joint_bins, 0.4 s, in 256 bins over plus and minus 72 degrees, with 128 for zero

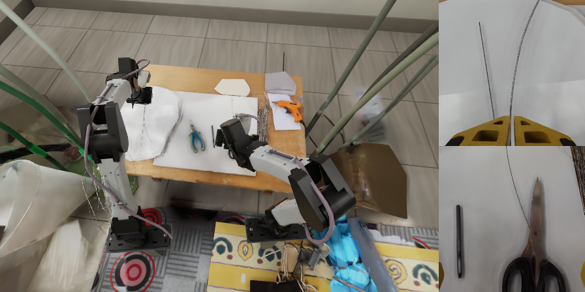R joints 30 74 33 -4 23 32, 320 -120 102, 76 -2 -65, -14 -98 -14, 94. L joints 2 124 101 -36 5 10, 539 235 96, 51 -7 -86, -15 -99 -2, 1. Camera -189 -33 878, 52 -2 -85, -6 -100 -1

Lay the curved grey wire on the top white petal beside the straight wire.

130 139 127 134 131 130 255 144 146 154 115 133 139 0
